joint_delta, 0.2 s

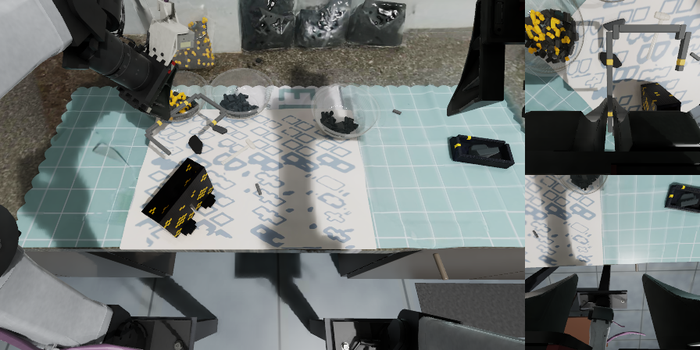R joints -12 84 109 -87 -5 -9, 272 -276 316, 48 -1 -88, -2 -100 0, 87. L joints -1 105 94 -58 18 35, 399 192 157, 34 -31 -89, -64 -77 3, 6. Camera 54 -7 550, 46 1 -89, 1 -100 -1

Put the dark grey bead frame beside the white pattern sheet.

L441478510483527544494
